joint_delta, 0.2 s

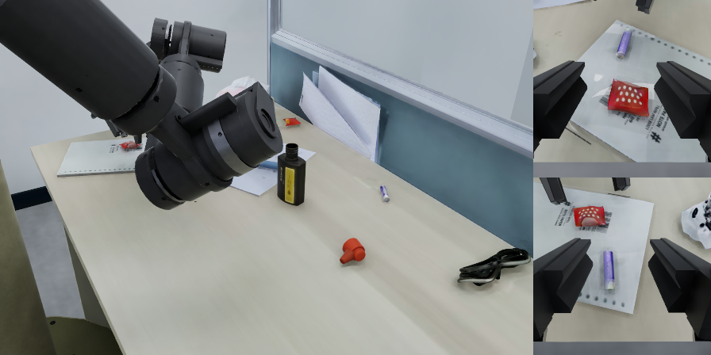R joints -51 90 31 -83 47 62 -20, 354 118 65, 13 67 -73, 98 -19 0, 44. L joints -89 -52 121 -118 -71 59 51, 339 205 52, 7 -78 -62, -99 -12 3, 53. Camera 64 -815 511, 44 75 -50, 86 -51 0

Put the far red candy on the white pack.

R542476538507544530487506 L443472522509551513372501
